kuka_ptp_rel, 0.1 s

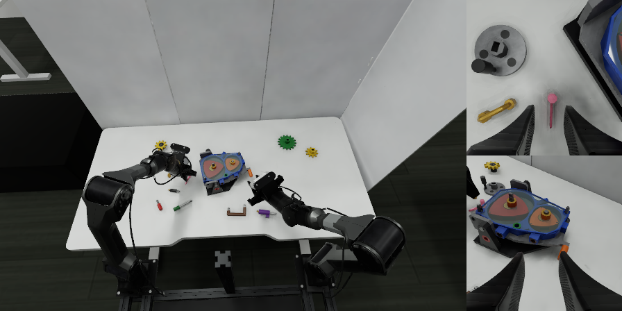R joints 42 77 -20 19 -24 -23, 275 -110 159, 75 48 -45, 58 -80 10, 31. L joints -20 106 -61 2 27 -2, 378 170 62, 33 -12 -94, -33 -94 0, 27. Camera -154 -43 970, 56 1 -83, -2 -100 -2

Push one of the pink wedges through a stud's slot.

R: PTP_REL {A1 0.17, A2 0.06, A3 -0.07, A4 0.40, A5 -0.11, A6 -0.01}
R: GRIP(30.7)
L: PTP_REL {A1 0.05, A2 -0.04, A3 0.12, A4 -0.05, A5 -0.09, A6 0.11}
L: GRIP(27.3)
